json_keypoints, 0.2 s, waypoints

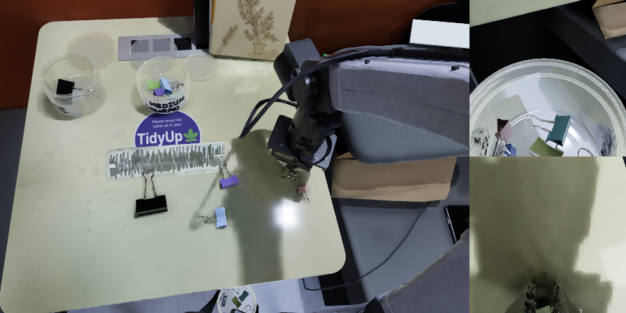R 290 -174 13, -1 0 -100, -51 -86 0, 14. L 70 -45 -87, 80 -46 -38, -50 -87 -1, 71. Camera 66 5 566, 41 -13 -90, -15 -99 7
{"right": {"points": [291.1, -173.9, 133.3, 298.9, -159.1, 13.2, 281.6, -188.4, 13.3]}, "left": {"points": [-26.1, 9.5, -41.6, 47.9, -84.6, -87.8, 93.0, -5.9, -86.8]}}

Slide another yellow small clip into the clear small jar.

{"right": {"points": [260.9, -159.7, 135.5, 270.7, -144.9, 15.6, 253.7, -173.7, 15.3]}, "left": {"points": [-26.0, 9.5, -41.6, 49.4, -82.1, -87.6, 91.5, -8.6, -86.9]}}
